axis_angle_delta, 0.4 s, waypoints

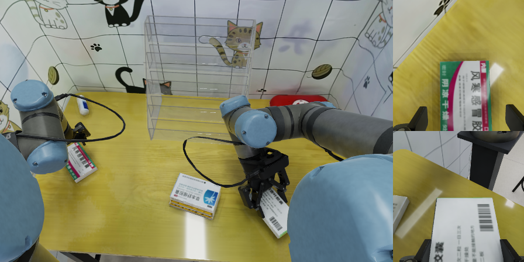R 358 -185 49, -59 -39 -71, -55 83 0, 77. L 516 430 67, 19 18 -96, 68 -73 0, 88. Camera 76 6 755, 61 3 -79, 4 -100 -1

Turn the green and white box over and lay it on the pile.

right position: 0.1 0.6 2.8; rotation: 0.75 -0.56 0.35 10.8; gripper: 7.6
left position: 0.0 0.0 0.0; rotation: 0.71 -0.42 -0.56 0.1; gripper: 8.7
